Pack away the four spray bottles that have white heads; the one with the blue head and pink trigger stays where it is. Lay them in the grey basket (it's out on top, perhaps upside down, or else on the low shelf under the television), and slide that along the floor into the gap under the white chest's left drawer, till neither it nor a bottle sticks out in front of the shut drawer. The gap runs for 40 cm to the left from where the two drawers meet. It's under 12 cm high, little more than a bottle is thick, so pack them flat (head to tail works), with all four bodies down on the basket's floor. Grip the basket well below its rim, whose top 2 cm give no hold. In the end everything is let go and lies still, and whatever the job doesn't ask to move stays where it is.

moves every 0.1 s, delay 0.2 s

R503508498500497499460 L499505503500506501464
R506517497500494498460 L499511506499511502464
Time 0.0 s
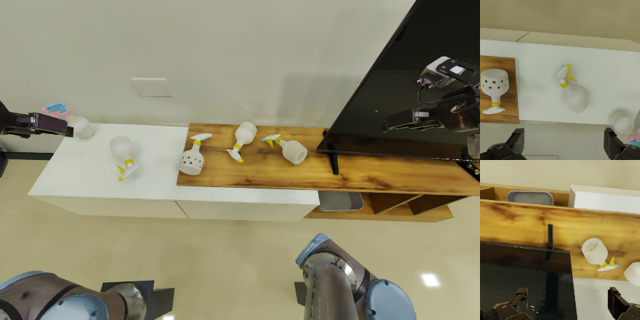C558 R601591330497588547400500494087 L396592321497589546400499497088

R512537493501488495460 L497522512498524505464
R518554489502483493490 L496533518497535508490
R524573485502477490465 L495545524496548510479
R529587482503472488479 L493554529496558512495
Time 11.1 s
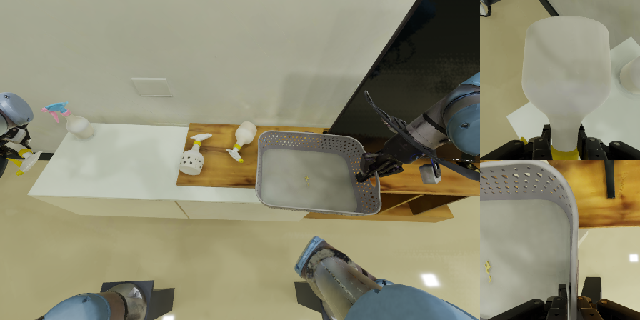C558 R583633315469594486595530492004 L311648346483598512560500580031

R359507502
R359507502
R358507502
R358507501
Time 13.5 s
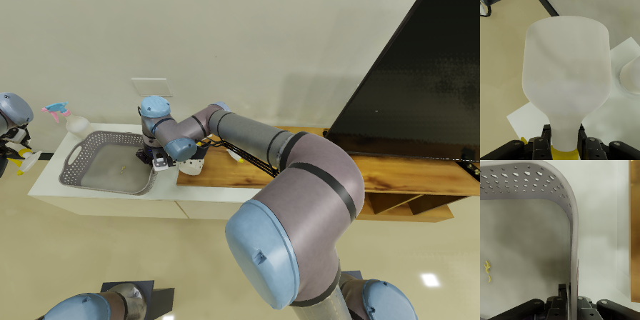C558 R419676344468594488595531489004 L311648346483598512560500580031

R496516502
R498510501500500500522
R498506500500500500522
R502494501500500500522
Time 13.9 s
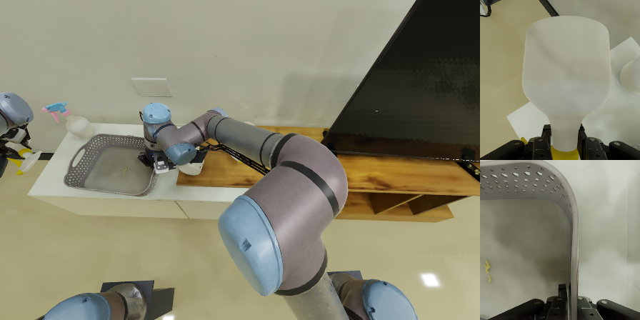C558 R418680344468594489594531489004 L311648346483598512560500580031

R506484502500500500522
R513465504500500500512
R518447507
R519444507
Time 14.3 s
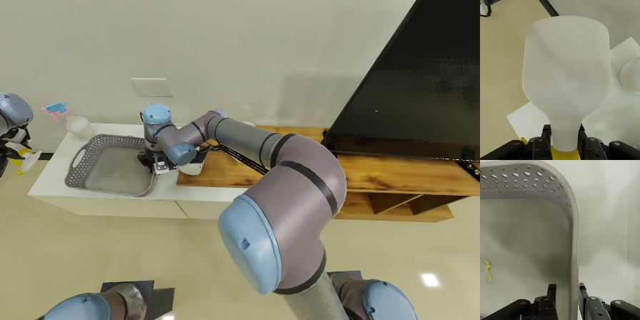C558 R419679345468594488595531489026 L311648346483598512560500580031

R519447506
R513460505
R508473503
R504484502
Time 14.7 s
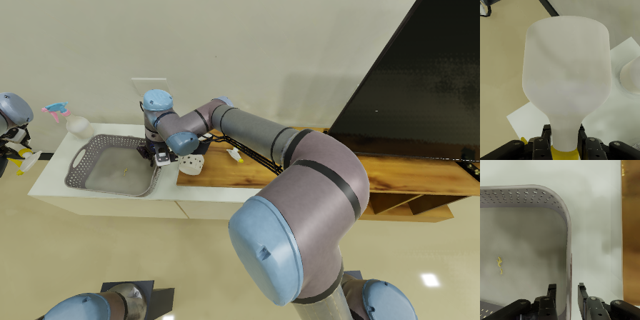C558 R424666346468594488595531489026 L311648346483598512560500580031

R502491501
R501495501
R500497501
hold
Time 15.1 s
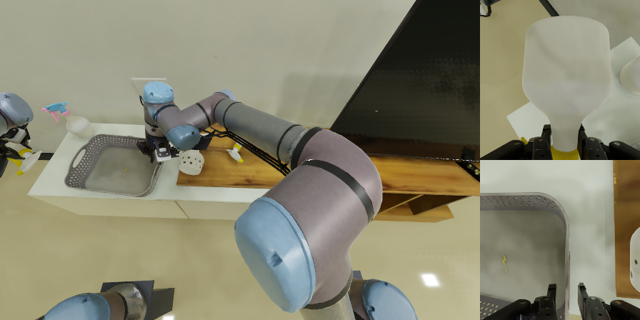C558 R425663346468594488595531489026 L311648346483598512560500580031

hold
hold
hold
hold
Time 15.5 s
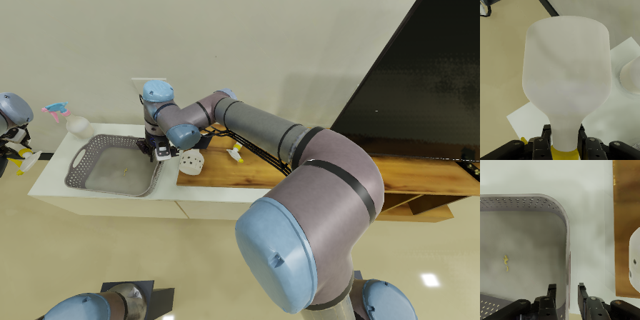C558 R425662347468594489594531489026 L311648346483598512560500580031

R508497498500501500526 L509501501500493500490
R516494497501502500526 L519502502500487500490
R536485493501505501526 L541504503500472500490
R553477491502507501526 L560505504500459500490
R572472492503509501513 L580507506500445499490
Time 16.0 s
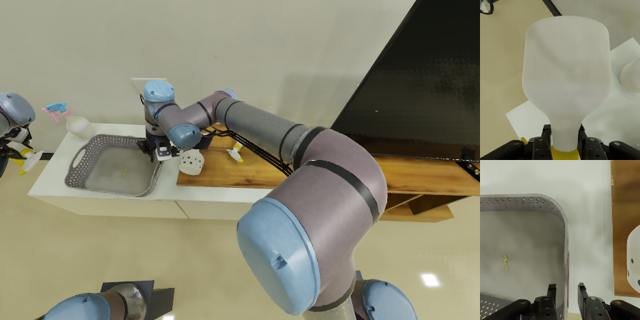C558 R427661346468594489594531488039 L314649347483598511554500584031

R586469493503510502500 L594508507500435499490
R597471500503511502500 L604509507500428500490
R603475505504512502500 L610509507500424500490
R605482514504512502500 L611509507500424500490
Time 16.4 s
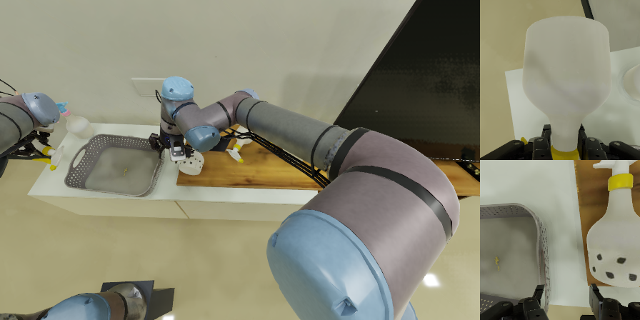C558 R448653345465594494592533481052 L335651349481598501506500600031

R606487521504512502500 L611509507500423500490
R604495530504512502500 L599508506500432500490
R603500536504512503500 L587506506500441501490
R600508544504512503500 L564504504500456501490
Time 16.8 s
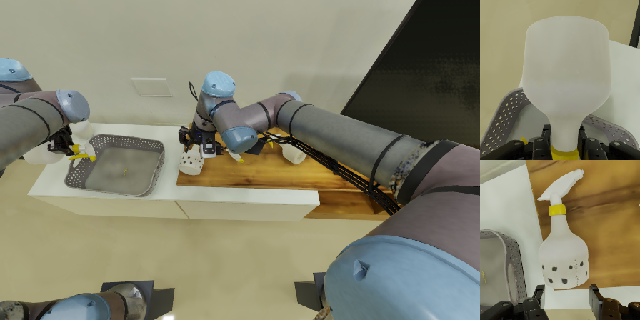C558 R470649349464593500590535474052 L354653350483598492460501592031

R597513550503512503500 L542503502500471501490
R589517553503511502500 L523502501500484500490
R583519553503511502500 L511501501500492500490
R568518546503509502500 L505501501500497500490
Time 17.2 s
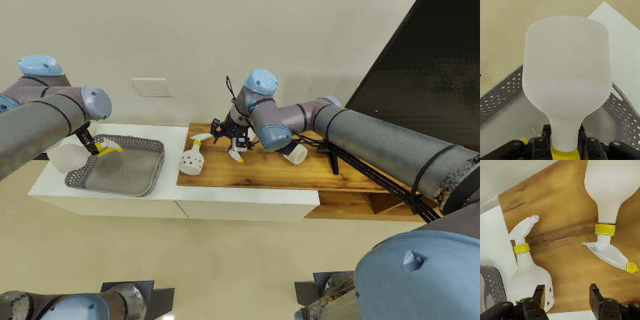C558 R493651360462592507586538466052 L369654351486598487431500572031

R555517538502507501500 L503500500
R537513525501505501500
R523509515
R512506508
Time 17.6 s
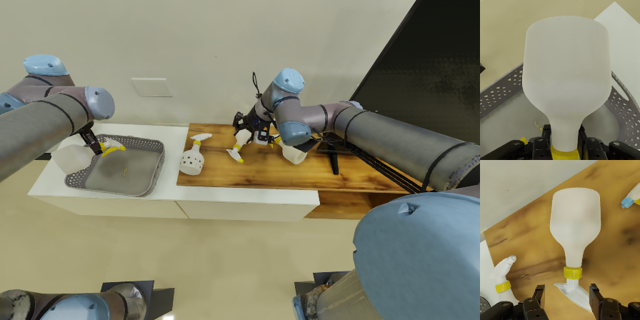C558 R510655372461591512583541461052 L371654351487598486429500570031

R506504503
R503503501
R501503500
R500502499
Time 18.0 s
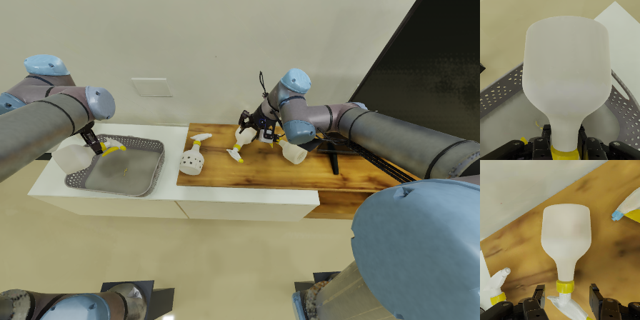C558 R512656374461591513582541460052 L371654351487598486429500570031

hold
hold
hold
hold
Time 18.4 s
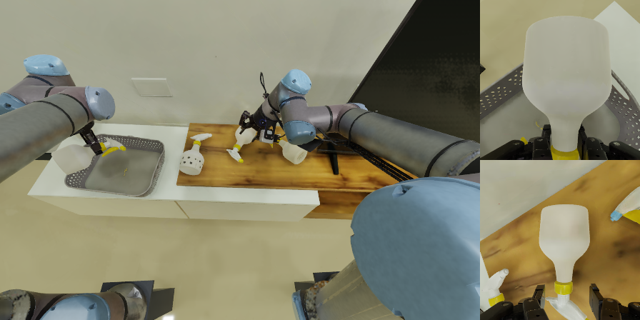C558 R512656373461591513582541460052 L371654351486598486429500571031

hold
R496508501 L500510501
R492516503 L500519501499500501490
R485533506 L500538501
R480547508 L500554501498500502490
R478551508 L501564501
R479551508 L501568500
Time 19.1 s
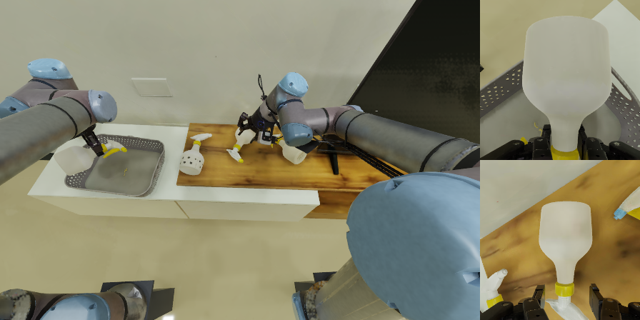C558 R509663375461591513582541460052 L370661351486598486429500571031

R482545506 L501561500
R484539505 L501553499
R489528504500500500460 L501543499
R493519503500500500460 L501536499
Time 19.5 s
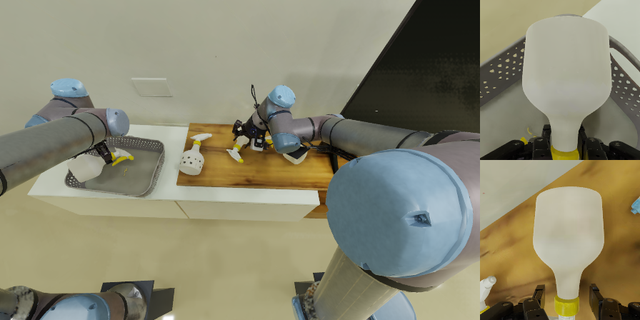C558 R504674376461591513582541460052 L370676352485598485429500571031

R496511502500500500460 L501526500
R499506501 L502517500
R500502501500500500471 L502511500499500500514
R500501501500500500480 L502507500499500500512
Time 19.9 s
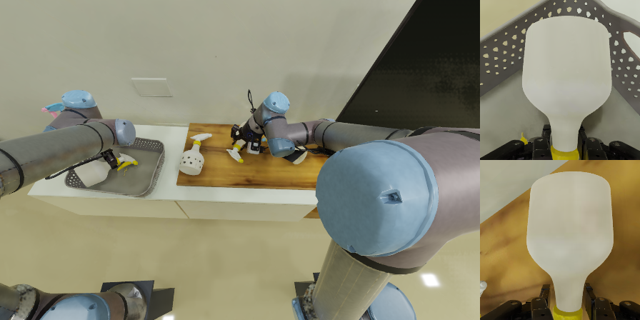C558 R503677376461591513582541460031 L370682351485598485429500571031

R504492499500500500480 L501504500499500500512
R508482498500500500480 L501503500499500500512
R514460495 L502493501500500500507
R520440493 L504484503
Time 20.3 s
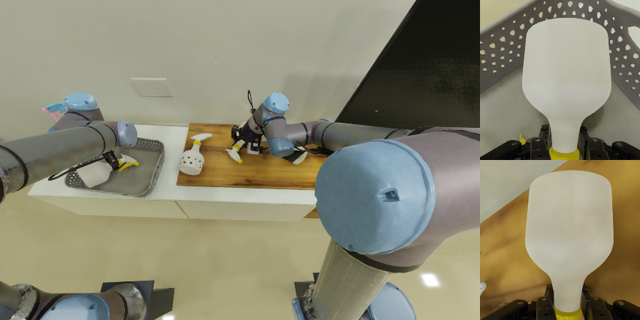C558 R503677376461591512582541460031 L370683351485598485429500570043

R503426488502502499490 L506467505
R484417484503504498490 L507451507
R455427481505506497490 L506436506
R430438479506508496490 L504425505
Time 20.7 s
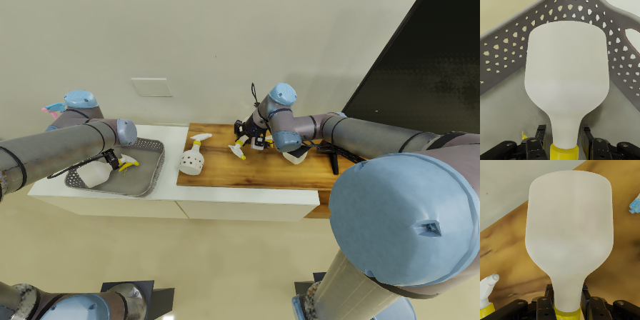C558 R504661374462591514582540459031 L371677352485598485429500570042

R412452478506509495490 L481428503502489499500
R401463478507510495490 L460434501504478499500
R394473478507511495490 L434452499506465499500
R391482478507511496490 L417467498508456499500
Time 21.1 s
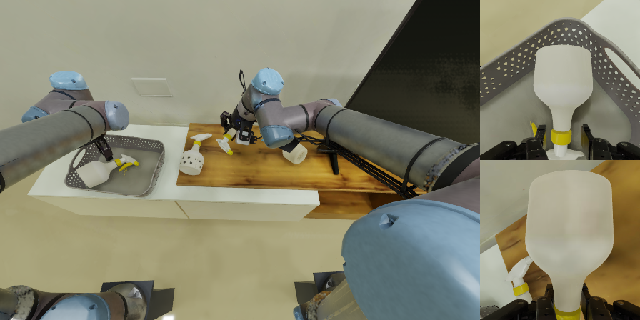C558 R488650369466592519581539456031 L370663353486598485426500567042

R389488477507511496490 L406479498508450499500
R388493477507511496490 L400488498509447499500
R388497477507511496490 L396492498509446499500
R388500477508511495490 L395494498509445499500
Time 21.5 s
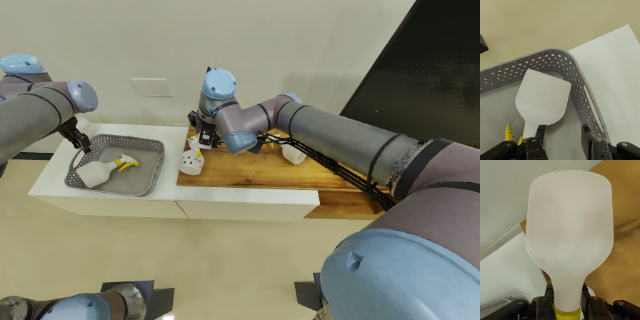C558 R459646364473592528578539450030 L347655353493599487405497531042

R388504476507510495490 L394495498509445499500
R389508476507510495490 L394496498509445499500
R389512476507510495490 L399496498509448499500
R390516476507511495490 L404496497508451500500
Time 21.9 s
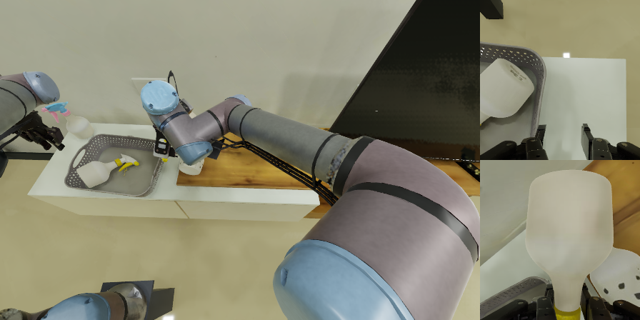C558 R432647358479591536575538446030 L322653353498600492401497485042

R395520477507510495490 L420497498507459500500
R400522478507510496490 L435497498506467500500
R418520481506508497490 L456498498504478500500
R433518484505507497490 L473499499503486500500
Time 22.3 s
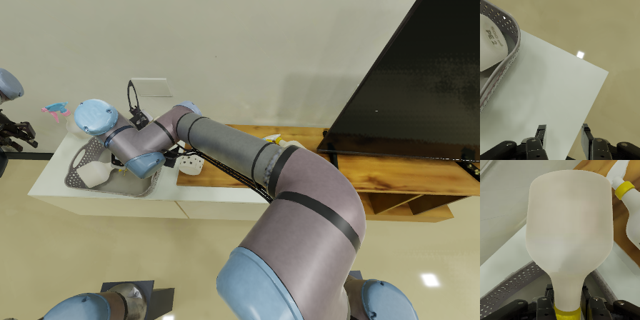C558 R409651354486590542572538442030 L304653352500600497412499453042

R456512489503504498490 L485499499502493500500
R473507493502503499490 L493499500501496500500
R486503496 L496499500
R493501498 L498500500
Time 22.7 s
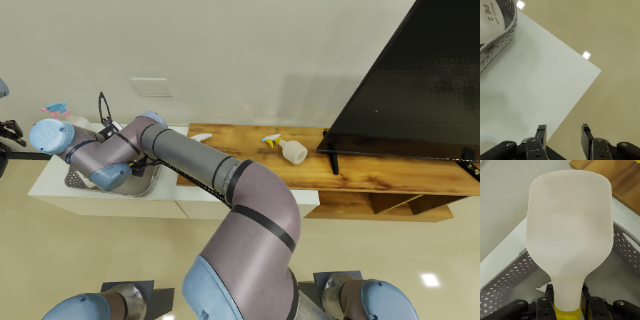C558 R394655350490588546570539440030 L297652352500600500417500444042

R497500499
hold
hold
hold
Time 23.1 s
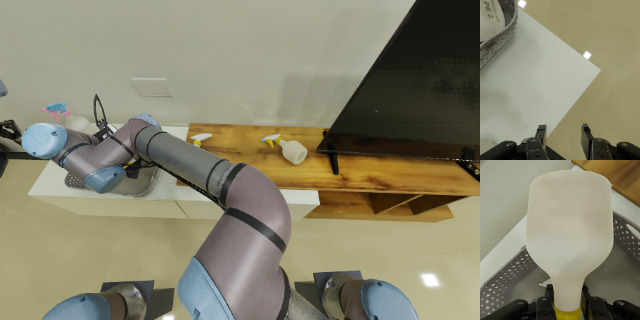C558 R392655350490588546569539439030 L297652352500600500418500443042

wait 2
R500509499499499500490
R499518498
R498537497498499501490
R498553496
R498563497
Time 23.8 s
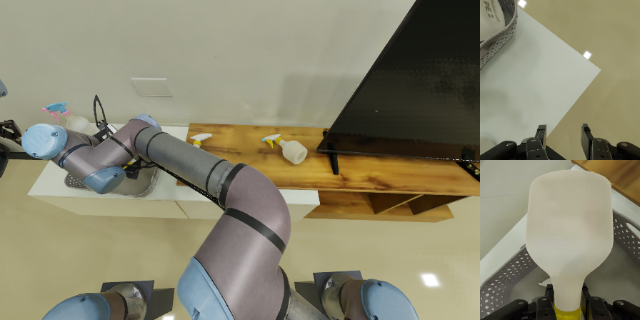C558 R392658349490588546569539440030 L297652352500600500418500443042

R499567498
R500561499
R500553500
R501543500
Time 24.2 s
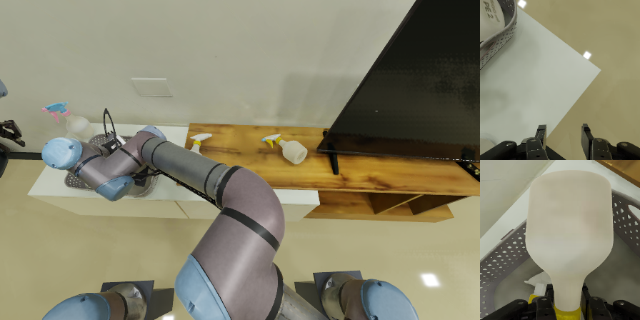C558 R392674349489589545569539439030 L297653352500600500418500443042

R501536500
R501525500
R500517500
R500511500500499500514
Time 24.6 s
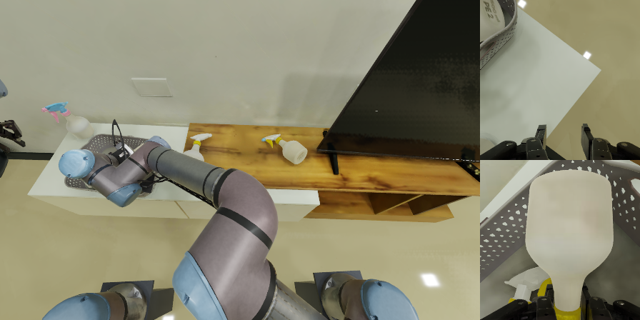C558 R392682349489589545569539439030 L297653352500600500418500443042

R500507500500499500512
R500505500500499500512
R501503500500500500512
R501502500499500500509
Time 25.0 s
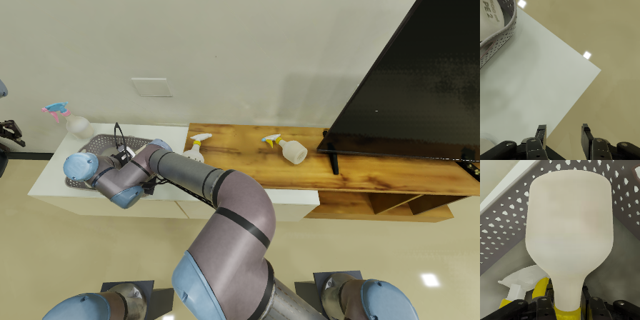C558 R392684348489589545570539440038 L297653352500600500418500443042

hold
hold
hold
hold
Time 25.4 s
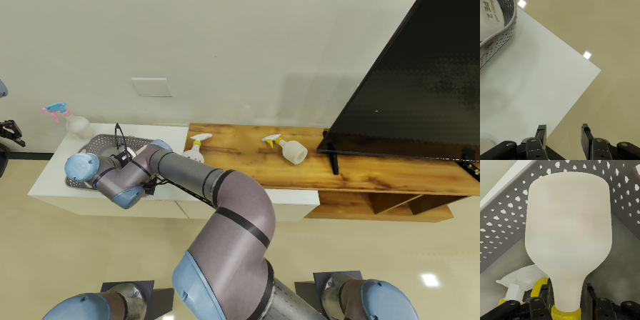C558 R392685348489589544570539440042 L297653352500600500418500443042

hold
hold
hold
R500490496 L508497494500500500510
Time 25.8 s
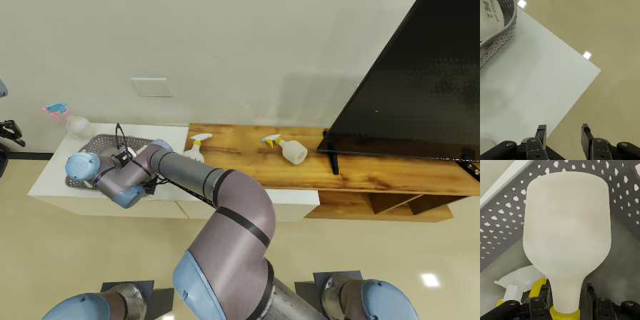C558 R392685348489589544570538439042 L297652352500600500418500443042

R501481492 L517496489499500499510
R503464486 L536493477499500499510
R504447480 L553490468498500499510
R508431481500501501500 L572488461
R511418484500502501500 L586487458498500498500
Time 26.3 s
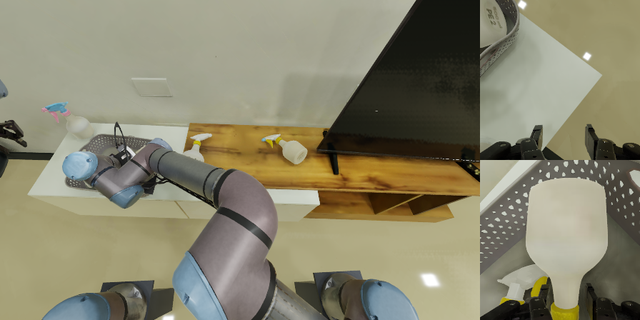C558 R393678346489589544570538439042 L304651347500600499418500443053

R537431479498511505472 L597489461
R562449473495519508472 L604490464498500498500
R587471465492527512472 L609493473498500498500
R605488461491533514490 L612495480497500498500
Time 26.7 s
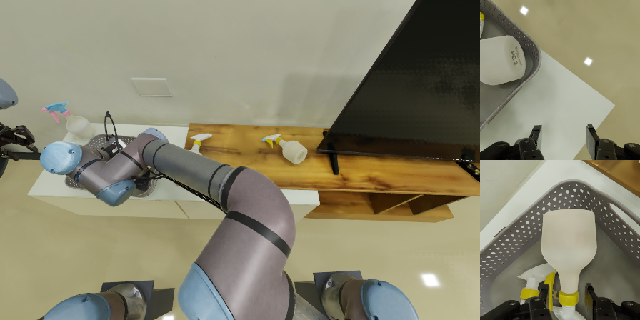C558 R400662341490590543564539434036 L326647339502600498418500443053

R614499458490536515484 L614498490497500498500
R620505456489537516500 L615501498497500498500
R622508455489538516500 L615503504497500498500
R623509454489538517500 L615504508497501498500
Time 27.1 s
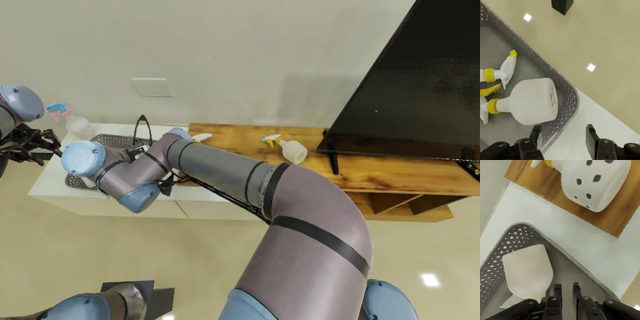C558 R426661332490592538537539416014 L354646336503600495418500443053

R623510454489538517500 L615504510497501498500
R622511454489539516500 L616504511497500498500
R622511454489539516500 L616504512
R622511454489539516500 L616504512497500499500
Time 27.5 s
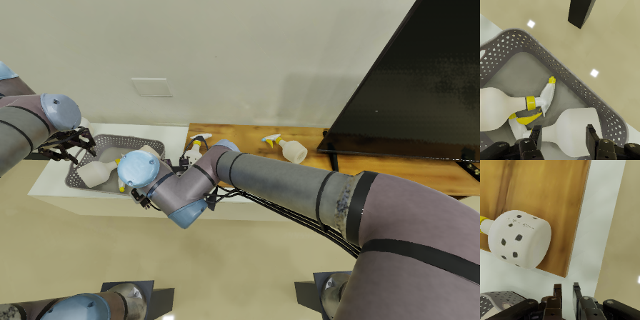C558 R456663321489594532503533406014 L381647339505600493418500443053

R622511454489539516500 L616505512
R622511454489538517500 L616505513498500499500
R621512454489538517500 L616505513498500498500
R620512454489538517500 L616505513497500498500
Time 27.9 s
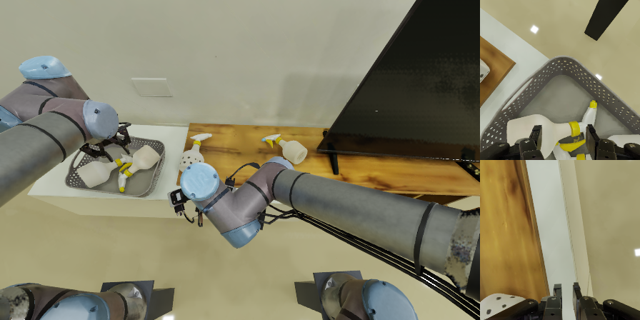C558 R486665311486595527468522408014 L409648342506599491418500443053

R611512456490536515500 L616504514497500498500
R603511459490533514500 L616504513497500498500
R584510466492527511500 L616504513497500498500
R567509472493522509500 L616504513497500498500
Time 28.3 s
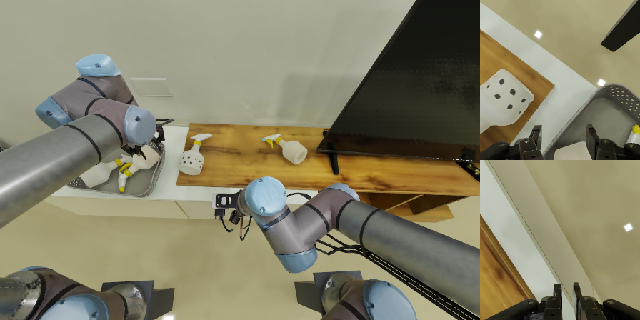C558 R511667302482595524443510419014 L433648346507599489418500443053

R544507481496515506500 L617505514
R526505488498509504500 L617505514
R513503493499505502500 L617505514498500498500
R506502497 L617505514497500498500
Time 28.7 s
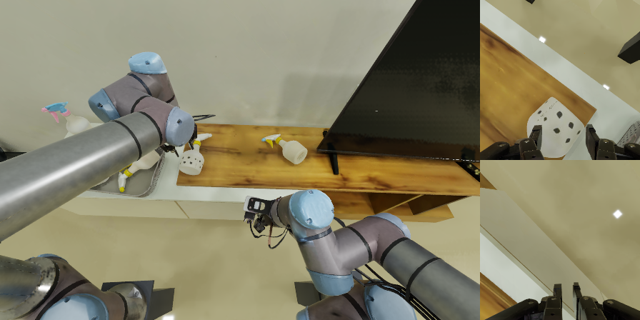C558 R526669296479595523429501430014 L464649350509599487418500443053

R503501498 L616506517497500498500
L615507520497500498500
L613509525497500499500
L612511530497500499500
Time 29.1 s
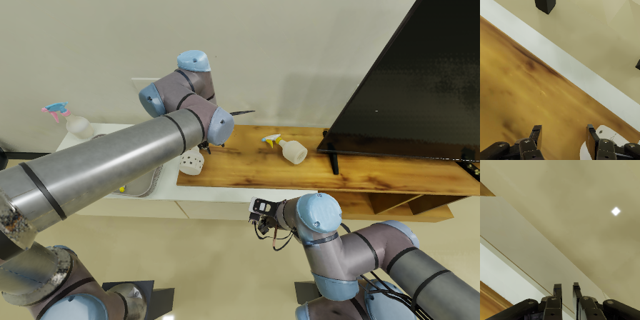C558 R528669295479595523427500431014 L492650354510598485418500443053

L609513537497500499500
L607515542497500498500
L603517549497500498500
L600519554497500498500
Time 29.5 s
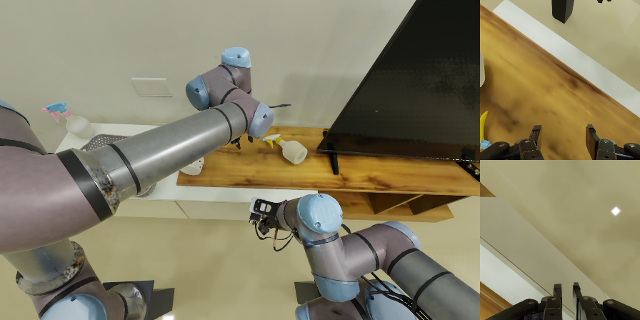C558 R528669295479595523427500431014 L518652363512598483418500443053

L592520557
L584521559
L568519551498500499500
L555517543
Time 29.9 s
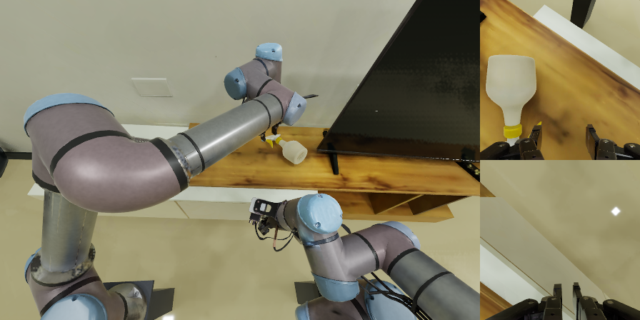C558 R528670295479595522428500431014 L539655375513597482418500443053

L536513528
L522510517
L512507508
L506505504
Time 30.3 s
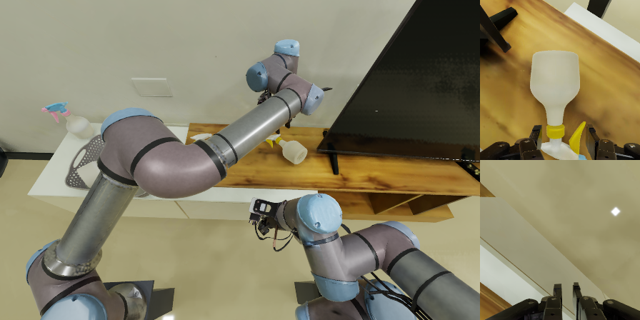C558 R528670295479595522428500431014 L551659385514597481418500443053

L503504501
L501503500
L501503500
L500502500
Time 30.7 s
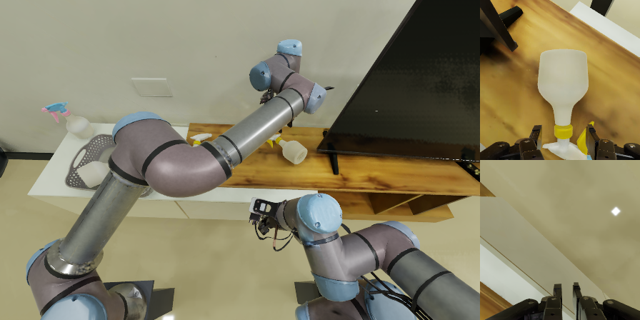C558 R528669295479595523428500431014 L552659386514597480418500443053

hold
hold
hold
hold
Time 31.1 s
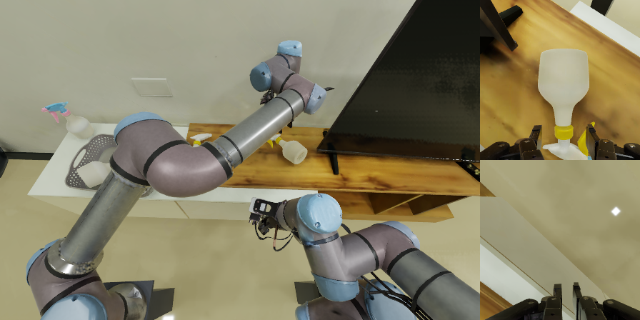C558 R528669295479595523428500431014 L552660386513597480418500443053

L500509498
L501518497
L502535495
L503547493500499499500
L504550492
L504550491
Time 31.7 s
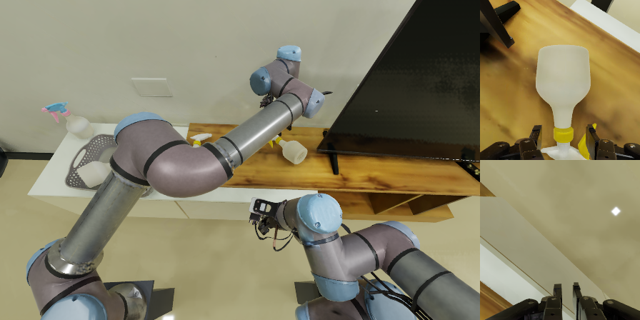C558 R528669295479595523428500431014 L553666385513597480418499443053

L505544491
L505537492
L504527494500500500460
L502519496500500500460
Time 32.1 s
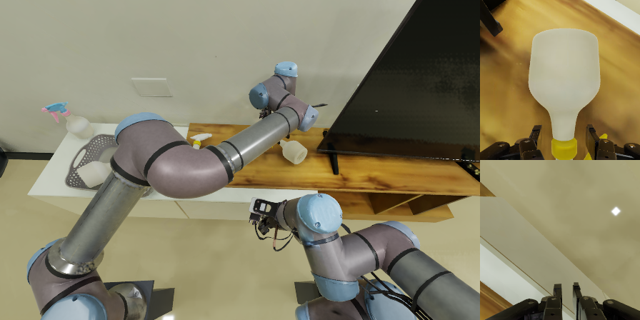C558 R528669295479595523428500431014 L554679383514597480418500442053

L501512498500500500460
L501506499
L501503499500500500473
L500502499500500500479
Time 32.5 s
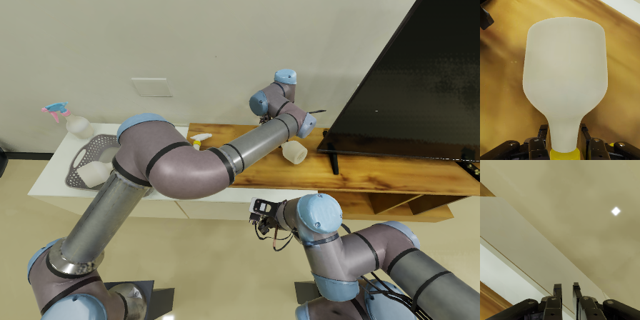C558 R528669295479595523428500431014 L554682382514597480418500442032

L499493501500500501479
L497483503500500501479
L492461506
L488439510500501500490
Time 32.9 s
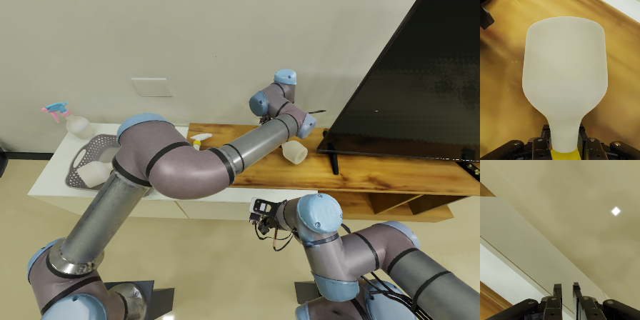C558 R528669295479595523428500431014 L554682382514597480418500442032

L471425504502508499490
L455417497503514497490
L436426482505523496490
L421437470507530496490
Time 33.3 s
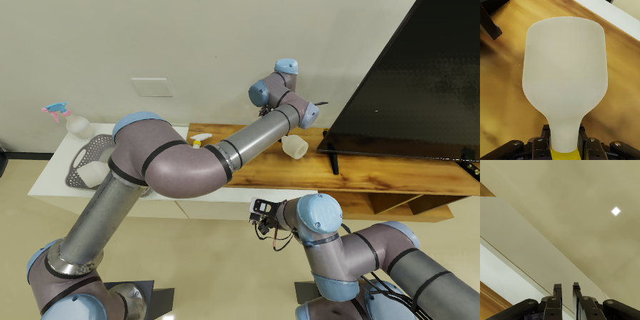C558 R528669295479595523428500431014 L550668384513597480416500445032

L409450464508535495490
L402459461509539495490
L396467463509540495490
L392473466509541495490
